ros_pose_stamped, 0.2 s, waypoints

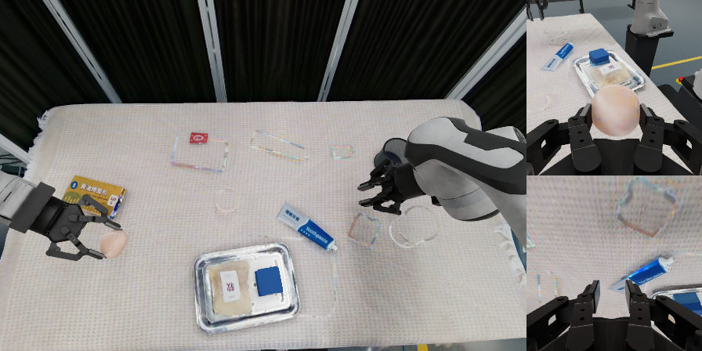R 510 -247 134, 3 53 -85, -100 0 -3, 31. L 359 336 184, -27 -81 -52, -95 31 1, 51. Camera 225 2 857, 41 1 -91, 4 -100 1
right_pose: {position: {x: 0.5097, y: -0.2470, z: 0.1336}, orientation: {x: -0.682, y: 0.678, z: 0.182, w: 0.206}}
right_gripper: {position: 0.0306}
left_pose: {position: {x: 0.3594, y: 0.3358, z: 0.1839}, orientation: {x: 0.513, y: -0.705, z: 0.285, w: 0.398}}
left_gripper: {position: 0.0511}

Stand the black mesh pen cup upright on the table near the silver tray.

right_pose: {position: {x: 0.5524, y: -0.2926, z: 0.1381}, orientation: {x: -0.667, y: 0.677, z: 0.208, w: 0.231}}
left_pose: {position: {x: 0.3586, y: 0.3359, z: 0.1837}, orientation: {x: 0.514, y: -0.706, z: 0.284, w: 0.395}}
